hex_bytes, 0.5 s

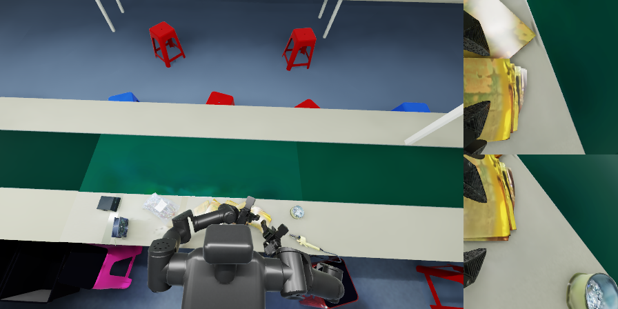R 251 1423 156, 9 79 60, 76 33 -56, 62. L 147 1411 223, 36 90 25, 86 -22 -47, 62. Camera 1469, 0 90 43, 100 0 0

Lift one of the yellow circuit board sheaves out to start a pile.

7D380B82C81B8107F25D47DF7D58278018007FD5D1
